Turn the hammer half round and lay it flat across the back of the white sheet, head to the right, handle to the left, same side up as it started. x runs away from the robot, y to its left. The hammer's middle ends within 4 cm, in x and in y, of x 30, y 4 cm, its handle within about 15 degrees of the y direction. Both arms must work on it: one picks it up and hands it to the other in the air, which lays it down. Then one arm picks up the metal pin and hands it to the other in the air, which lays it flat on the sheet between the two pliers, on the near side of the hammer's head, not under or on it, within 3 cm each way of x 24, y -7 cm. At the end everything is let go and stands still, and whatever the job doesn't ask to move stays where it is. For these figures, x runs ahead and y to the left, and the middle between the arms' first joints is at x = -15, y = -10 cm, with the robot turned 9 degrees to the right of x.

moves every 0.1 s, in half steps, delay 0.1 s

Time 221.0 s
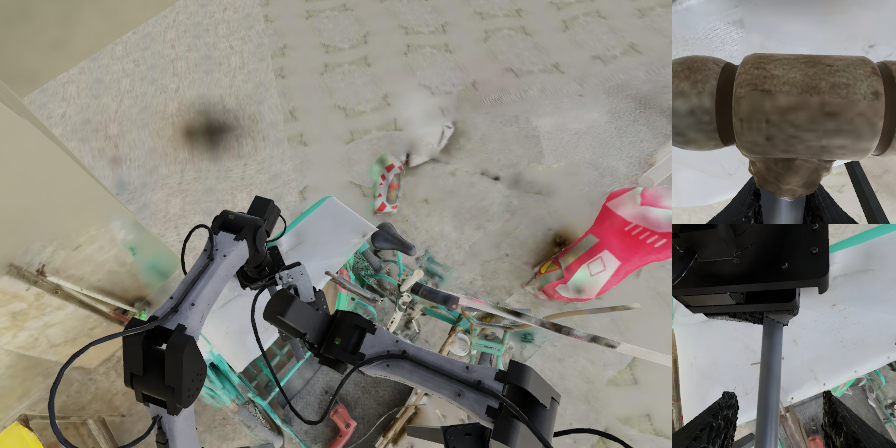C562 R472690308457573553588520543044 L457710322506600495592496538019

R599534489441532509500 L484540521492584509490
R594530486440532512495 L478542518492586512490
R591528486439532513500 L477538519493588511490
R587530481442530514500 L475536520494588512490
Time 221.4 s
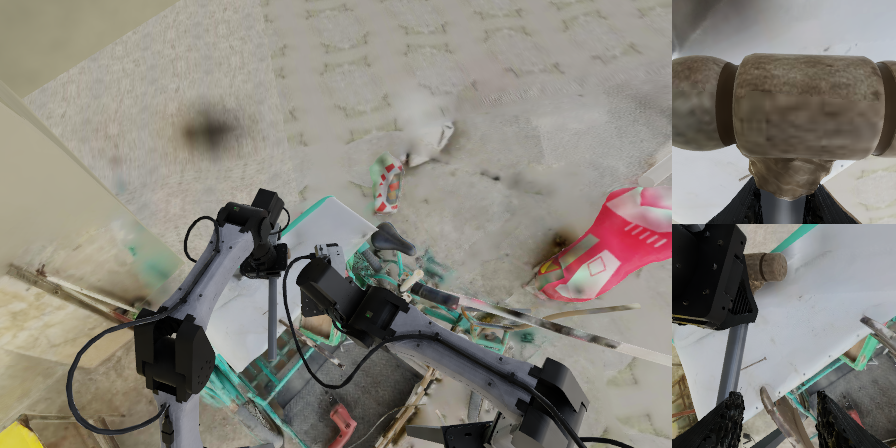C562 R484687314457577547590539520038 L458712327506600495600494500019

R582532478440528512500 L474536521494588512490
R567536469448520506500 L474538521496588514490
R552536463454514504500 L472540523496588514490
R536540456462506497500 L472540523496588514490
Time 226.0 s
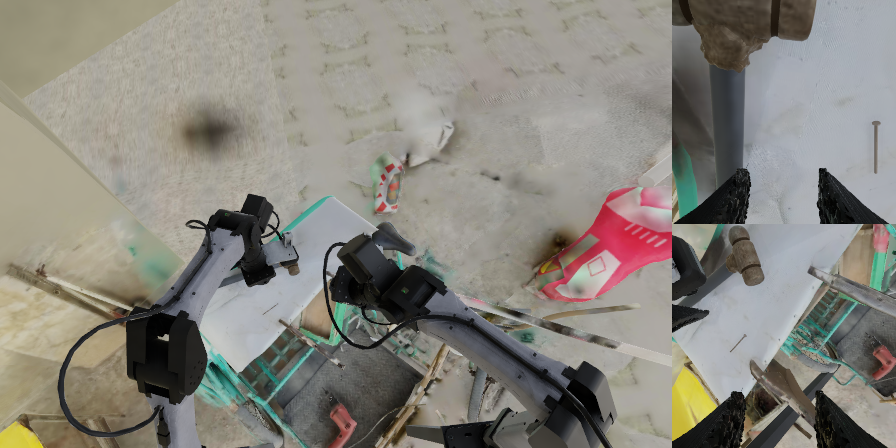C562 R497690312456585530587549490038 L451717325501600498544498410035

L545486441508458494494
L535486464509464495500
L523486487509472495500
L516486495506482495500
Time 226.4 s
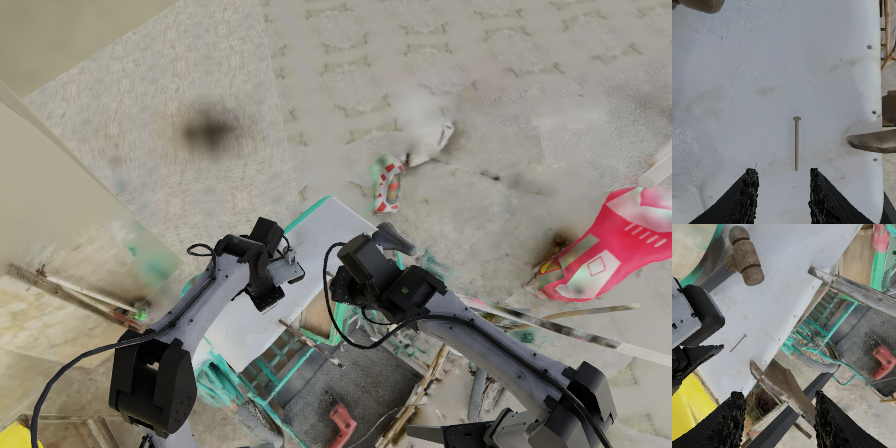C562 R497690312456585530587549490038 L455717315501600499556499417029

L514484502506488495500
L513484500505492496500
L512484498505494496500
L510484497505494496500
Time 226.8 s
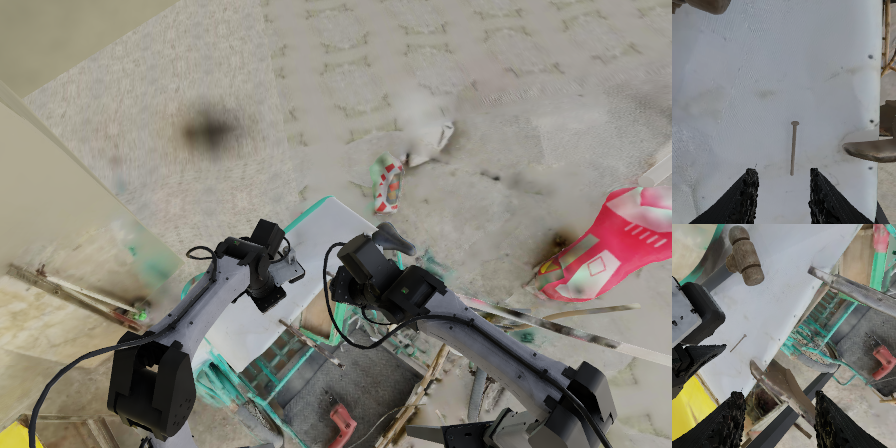C562 R497690312456585530587549490038 L456717315502600501561499421029

L510486497
L510490497
L507498499
L503502497
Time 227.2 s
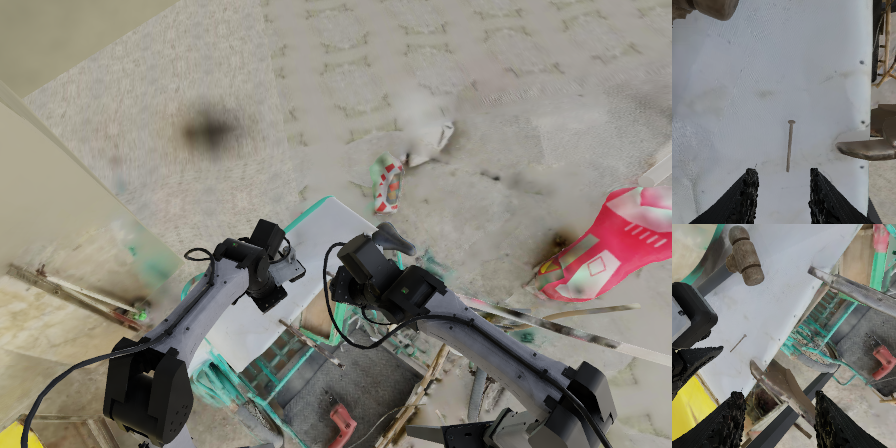C562 R497690312456585530587549490038 L457715314503600503563501422029

hold
hold
hold
hold
hold
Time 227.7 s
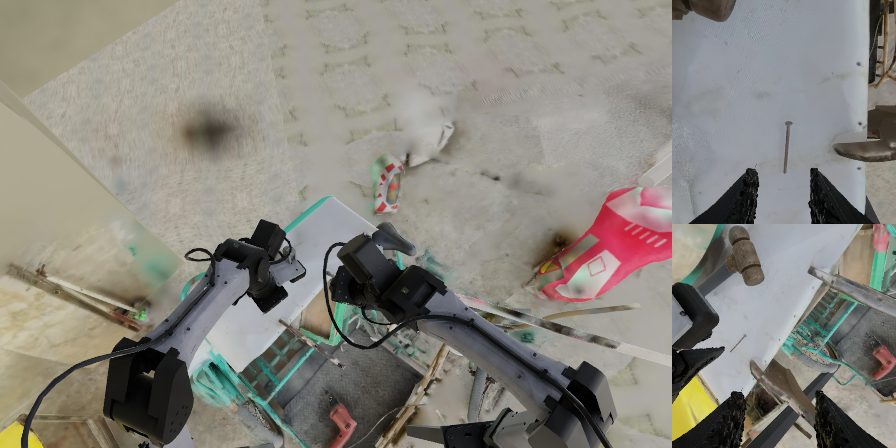C562 R497690312456585530587549490038 L458715314503600503563500422029

L499510498497502503500
L499516496497504503500
L499534493495506507500
L497550490493510508500
L498546491493508508500
L495550497495508509500
L496552501495508509500
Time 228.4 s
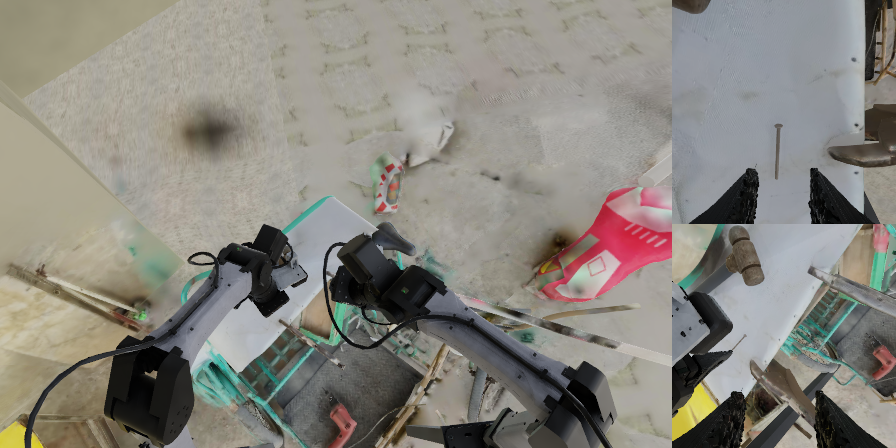C562 R497690312456585530587549490038 L458718312503600502562499422029

L494554499495508509500
L492552499495506509500
L490548500495506509500
L491546502496506508500
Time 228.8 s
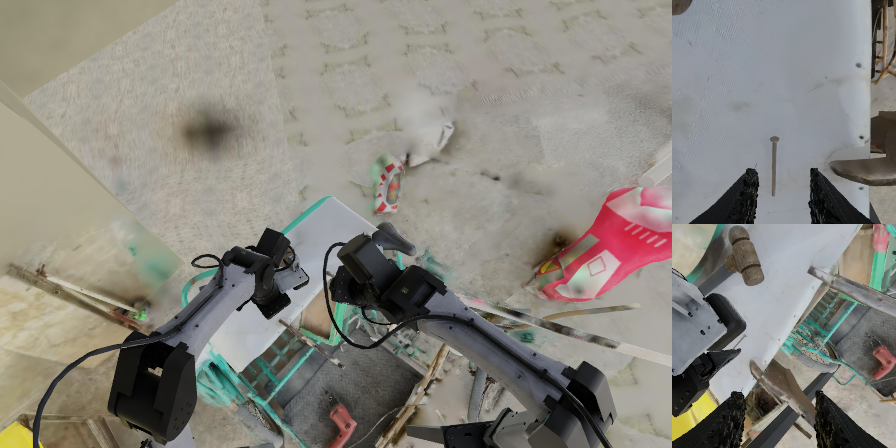C562 R497690312456585530587549490038 L458722312503600501561499421029

L490542500496506508500
L489544499495504509500
L490544500495504509500
L490540500495504509500
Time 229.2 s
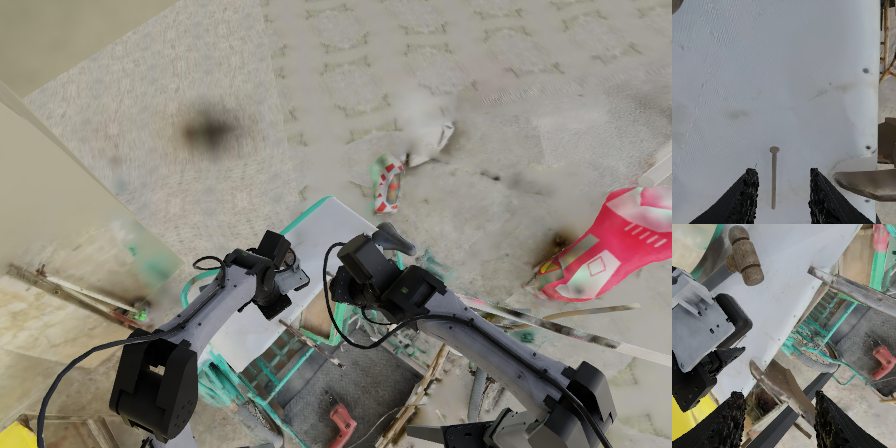C562 R497690312456585530587549490038 L459724313503600502561499421029

L489538499495504509500
L487534497495504509500
L487532497495504509500
L487532497495504509500
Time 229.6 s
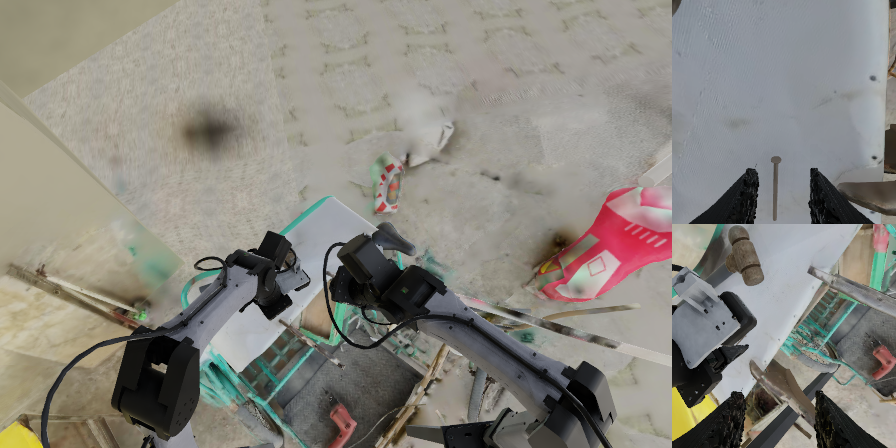C562 R497690312456585530587549490038 L459726313503600502561500421029

L487530497495504509500
L488530494495504509500
L489526496495504509500
L490514498497504505500
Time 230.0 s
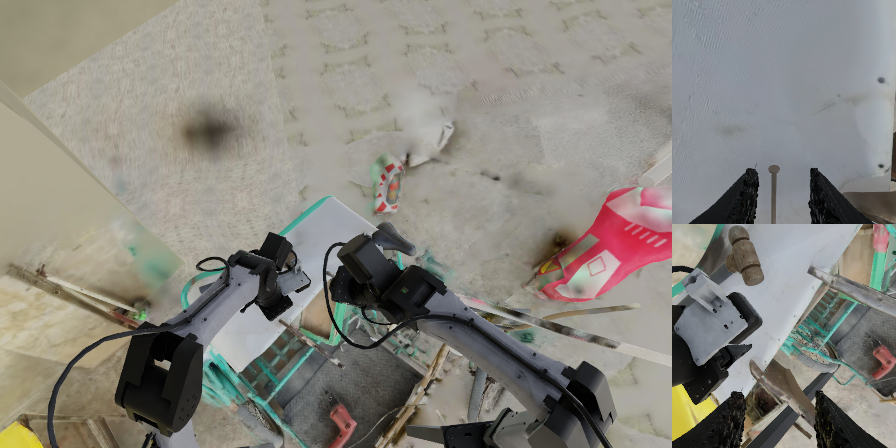C562 R497690312456585530587549490038 L459728313503600501561499421029

L492512499497502505500
L492512499497502505500
L492512499497502505500
L492512499497502505500
L492512499497500505500
L492512499497500505500
L492512499497500505500
L492512499497500505500
L492512499497500505500
L492512499497500505500
L492512499497500505472
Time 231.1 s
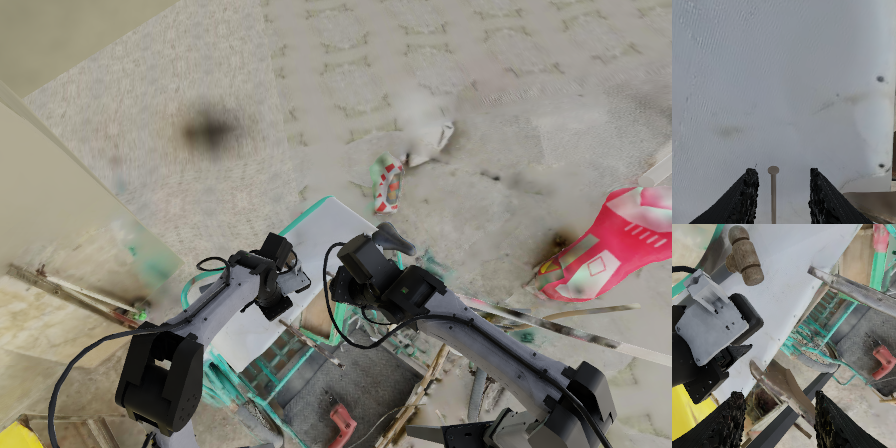C562 R497690312456585530587549490038 L459728312503600500560499420029

L492512499497500505472
L492512499498500507490
L492510499498500507500
L492510499
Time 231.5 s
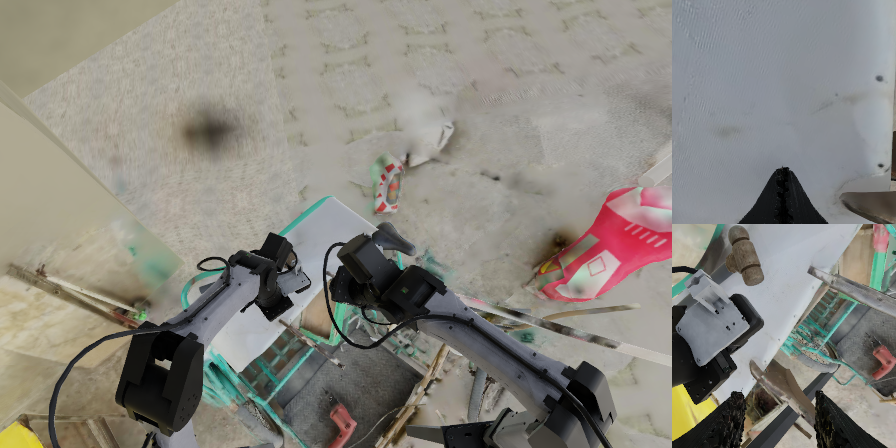C562 R497690312456585530587549490038 L459728312503600500560499420002

L492508499
L492502499
L492496499
L492480499
L492464499498500504499
L496448501493494498499
L501434504491488489499
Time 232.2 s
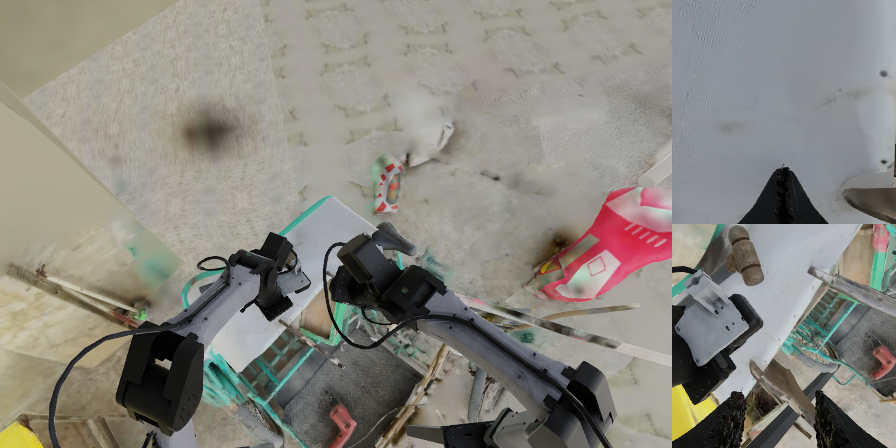C562 R497690312456585530587549490038 L458727312501600500560499420002

L506430511485476478499
L511438507478466466499
R493502501 L514448504469456458499
R486504501 L520456502463452450499
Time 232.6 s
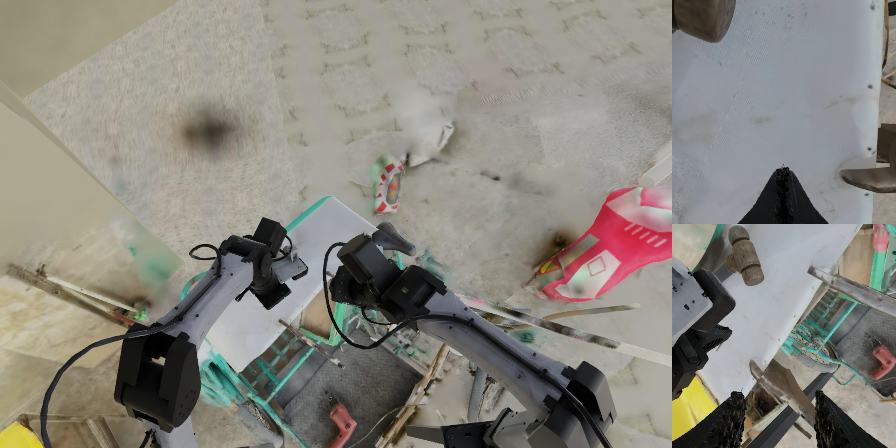C562 R497690312456585530587549490038 L459720317509600498566493425002

R467510504 L528456500462450446499
R451516506 L534452501462448443499
R431520507 L537446501462446440499
R422524509 L539442507464446439499
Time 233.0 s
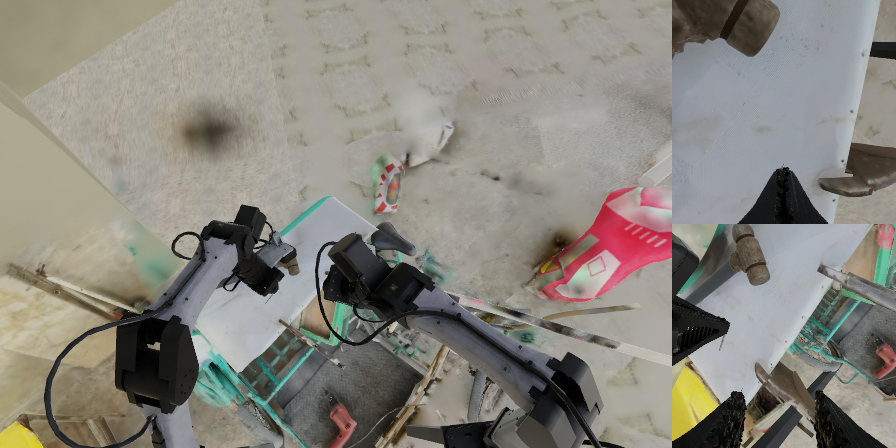C562 R492692313456585528587549489038 L459717320531594489577469444002

R418522512 L539440510464446439499
R417522515504504499500 L540438514463446438499
R426520513504504499500 L539438517466450442499
R436518513504504499500 L536438520470454444499
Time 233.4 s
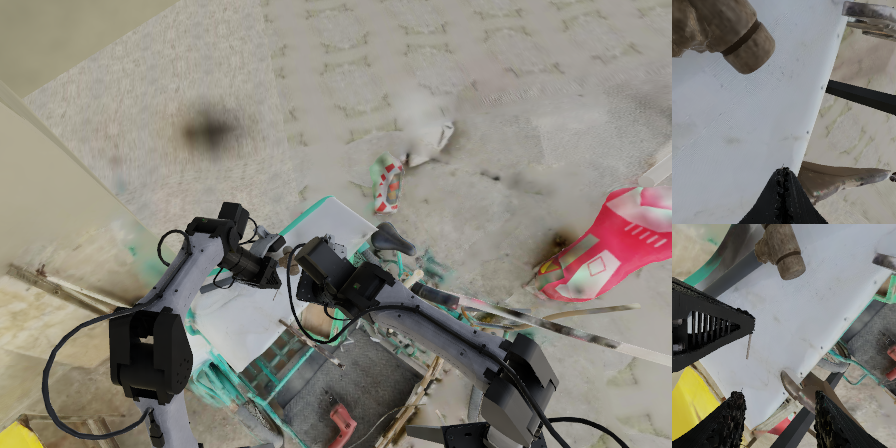C562 R480696314455585527587549490038 L462715322552584487578447467002

R456516510504504499500 L532444521478464454499
R469512507504504499500 L526452520484472461499
R485508504503504497500 L520462512489480470499
R493502503 L516470507492486478499
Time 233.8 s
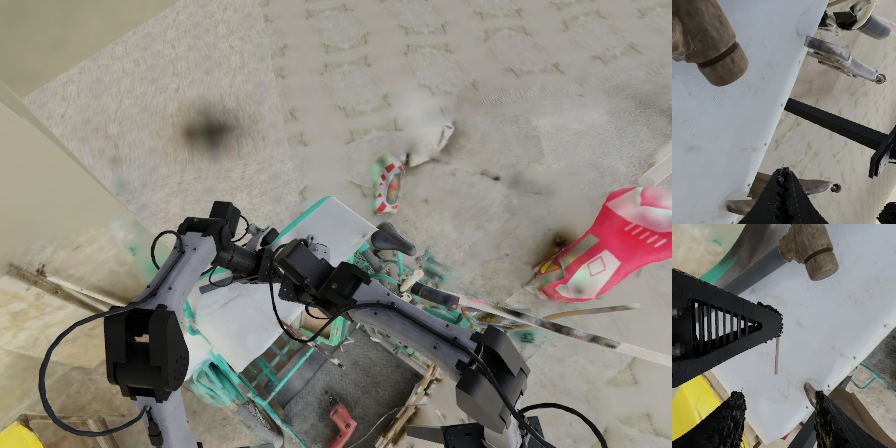C562 R470699316455585528586550490038 L465710324569572490571430488002

R497502503 L511476504493490482499
L508474504497492484499
R503506500 L508474504497494484499
R502506499 L505476503499494486499
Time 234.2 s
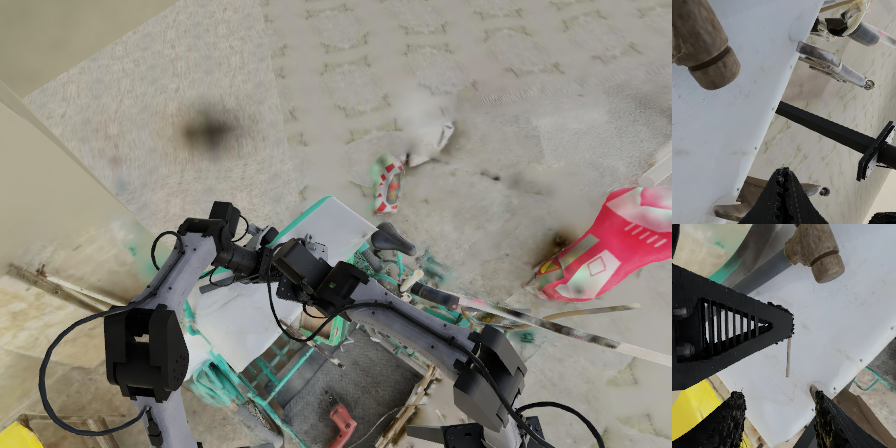C562 R470699316454584529586550490038 L466709324571569490569428492002

R502506499 L505476503498496488499
R502506499 L504480502500498490499
R502504499 L504484502
L503488500
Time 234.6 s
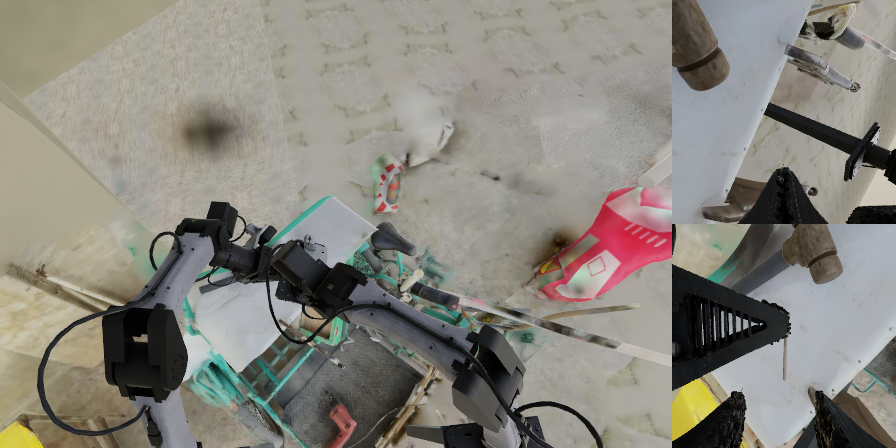C562 R469699316456584530586549490038 L466708325575565491565424494002

L500492500
L500494500
L498494501
L498494501
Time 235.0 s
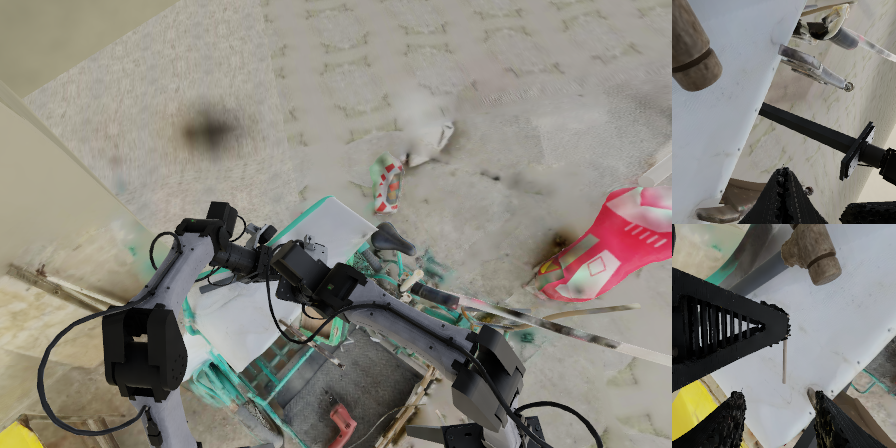C562 R470699316456584530587549490038 L467707325576564491564423494002

L498494501
L498494501
L498496501
L499496498
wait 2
R499504498
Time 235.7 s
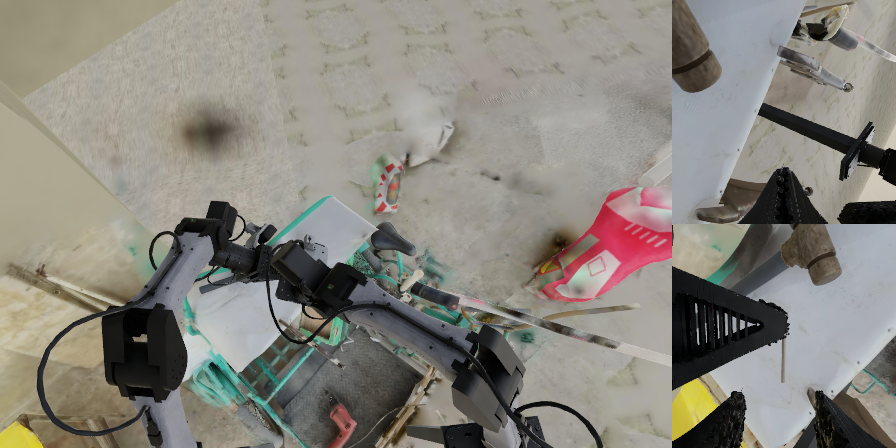C562 R470699316456584530587549490038 L467707325576564491564423494002

R497508500
R492516499
R486524498
R483528501
